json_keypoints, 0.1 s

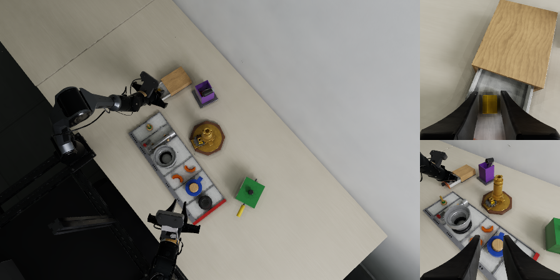R 211 -135 258, 63 52 -57, 63 -78 0, 25. L 411 311 24, 62 18 -76, 29 -96 1, 25. Camera 278 -204 1387, 12 16 -98, 79 -61 0
{"right": {"points": [134.8, -196.8, 326.6, 196.5, -117.0, 257.7, 225.1, -152.2, 257.6]}, "left": {"points": [336.2, 289.8, 115.2, 417.2, 289.7, 23.7, 404.1, 333.3, 23.4]}}

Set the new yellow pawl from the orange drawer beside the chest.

{"right": {"points": [134.7, -196.6, 326.6, 196.3, -116.7, 257.7, 225.4, -152.5, 257.7]}, "left": {"points": [336.4, 289.0, 115.2, 416.2, 291.9, 23.3, 404.3, 330.9, 23.3]}}
